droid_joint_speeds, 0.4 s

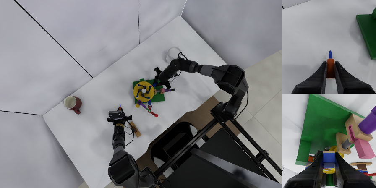R joints 18 116 -74 39 45 88, 374 -92 89, 8 50 -86, -99 13 -1, 18. L joints -7 115 -39 38 -35 -14, 394 182 41, 64 -43 -64, -56 -83 1, 13. Camera 240 140 1022, 15 -12 -98, -63 -78 0

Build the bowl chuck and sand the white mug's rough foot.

[0.00, 0.00, 0.00, 0.00, 0.00, 0.00, 0.92, -0.09, -0.26, -0.14, -0.39, 0.45, -0.48, 1.00]
